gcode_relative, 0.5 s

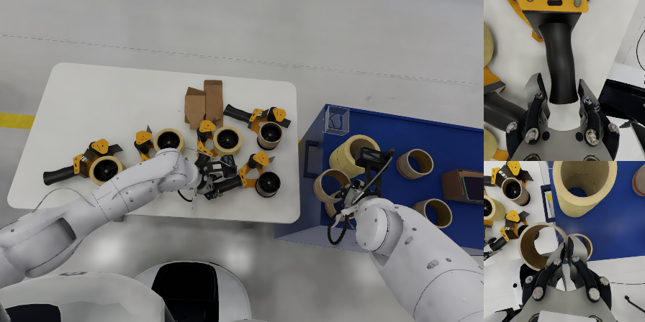R 312 -548 278, 53 -17 -83, -29 -96 1, 5. L 375 -201 39, -1 -52 -85, -97 -21 14, 54. Camera 154 -205 934, 34 -8 -94, -3 -100 8

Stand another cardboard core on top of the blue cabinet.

T1 G91 G1 X-22.1 Y-49.1 Z8.2 A-0.4 B0.1 C-8.7 S0.0
T2 G91 G1 X0.0 Y0.0 Z0.0 A0.0 B0.0 C0.0 S13.1
